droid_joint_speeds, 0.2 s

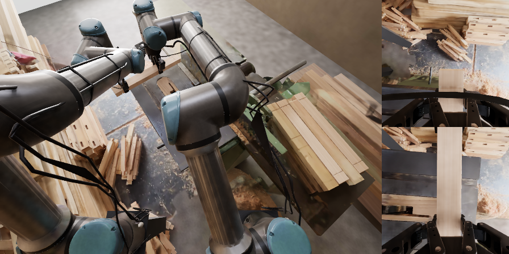R joints 111 -32 38 -97 -90 73, 750 174 75, 0 0 -100, 79 61 0, 48. L joints 86 -64 96 -122 -90 48, 629 333 74, 1 0 -100, 79 61 0, 48. Camera 73 3 753, 44 0 -90, 0 -100 0

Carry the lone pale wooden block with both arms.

[-0.01, 0.26, -0.21, -0.05, 0.00, 0.01, 0.92, 0.01, 0.25, -0.06, -0.18, 0.00, 0.03, 0.91]
